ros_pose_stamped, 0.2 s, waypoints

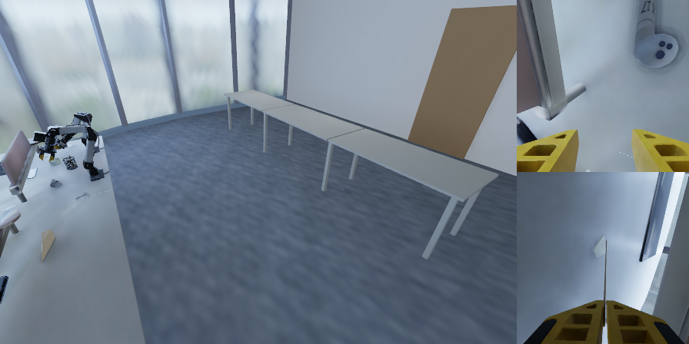R 301 -382 72, 84 12 -53, 51 11 85, 1. L 260 344 250, 47 0 -88, -88 0 -47, 33. Camera -226 2663 1129, -47 -73 -51, -84 54 0
right_pose: {position: {x: 0.3012, y: -0.3824, z: 0.0723}, orientation: {x: 0.559, y: 0.671, z: 0.363, w: 0.324}}
right_gripper: {position: 0.0006}
left_pose: {position: {x: 0.2596, y: 0.3439, z: 0.2505}, orientation: {x: -0.685, y: 0.686, z: -0.171, w: 0.175}}
left_gripper: {position: 0.0331}

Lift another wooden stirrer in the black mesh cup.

right_pose: {position: {x: 0.2806, y: -0.3885, z: 0.0809}, orientation: {x: 0.604, y: 0.658, z: 0.328, w: 0.309}}
right_gripper: {position: 0.0000}
left_pose: {position: {x: 0.2597, y: 0.3440, z: 0.2503}, orientation: {x: -0.685, y: 0.686, z: -0.171, w: 0.175}}
left_gripper: {position: 0.0330}
